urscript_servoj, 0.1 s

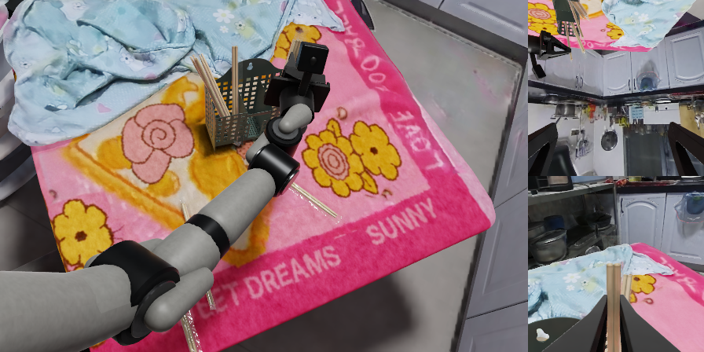R joints -25 -4 -22 -54 14 -7 -36, 640 103 194, 54 84 -9, 83 -55 -7, 10. L joints 47 72 125 -141 11 -69 -75, 274 258 450, 78 3 -62, -2 100 1, 89. Camera 226 -291 788, 35 32 -88, 84 -52 15
servoj([-0.4405, -0.0635, -0.3785, -0.9503, 0.2437, -0.1245, -0.6299]) # right
rq_move(227) # right
servoj([0.8288, 1.2539, 2.1762, -2.4568, 0.2000, -1.2001, -1.3117]) # left
rq_move(2) # left

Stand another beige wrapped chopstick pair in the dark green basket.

servoj([-0.4389, -0.0832, -0.3606, -0.9102, 0.2230, -0.1521, -0.6449]) # right
rq_move(170) # right
rq_move(3) # left
